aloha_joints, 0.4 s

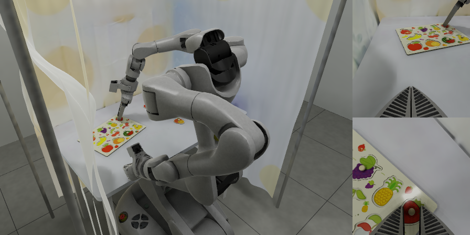R joints 14 -26 -96 -79 87 -60 -1, 440 9 24, 20 28 -94, 80 -59 0, 27. L joints 172 -4 -9 -155 -3 0 -13, 44 238 61, 79 -8 -60, -10 -99 0, 0. Base. Camera -710 673 895, 59 -57 -56, -69 -72 0
[2.995, -0.077, -0.154, -2.705, -0.046, -0.004, -0.220, 0.00, 0.239, -0.450, -1.682, -1.386, 1.525, -1.045, -0.025, 0.23, 0.000, 0.000, 0.000]

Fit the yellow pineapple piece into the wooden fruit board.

[2.995, -0.077, -0.154, -2.705, -0.046, -0.004, -0.220, 0.00, 0.253, -0.455, -1.675, -1.400, 1.547, -1.060, -0.033, 0.24, 0.000, 0.000, 0.000]
